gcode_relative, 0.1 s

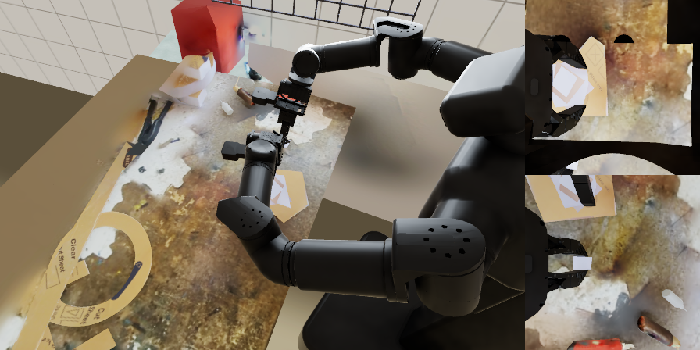R 548 -139 13, 10 4 -99, 38 -92 0, 34. L 488 56 2, 0 0 -100, 44 -90 0, 93. Camera 106 524 942, 36 -44 -82, -78 -63 0

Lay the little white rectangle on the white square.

T1 G91 G1 X0.0 Y0.0 Z0.0 A0.0 B0.0 C0.0 S19.1
T2 G91 G1 X0.2 Y0.1 Z0.9 A0.0 B0.0 C0.0 S107.8
